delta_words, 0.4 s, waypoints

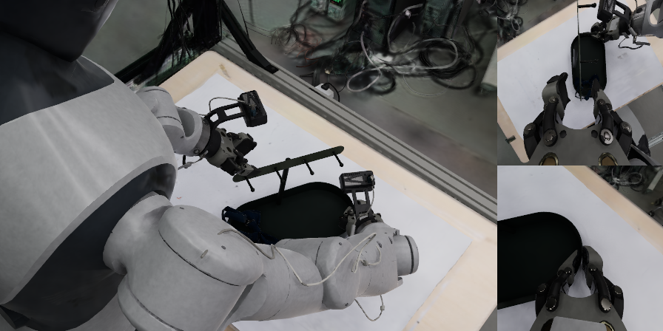R 233 1157 767, -11 58 81, 99 0 13, 6. L 3 958 750, 65 73 22, 32 0 -95, 40. Camera 1186, 0 79 61, 100 0 0

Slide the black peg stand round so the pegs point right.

R right 4 up 1 near 1 cw 1 close 6 L right 0 tipright 1 close 1
